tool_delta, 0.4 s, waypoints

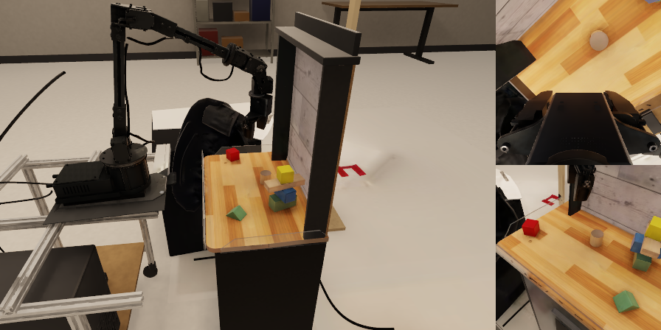R 19 331 752, -3 99 10, -51 7 -86, 51. Camera 466, 0 50 86, 100 0 0

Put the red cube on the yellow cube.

R422476585500480549501
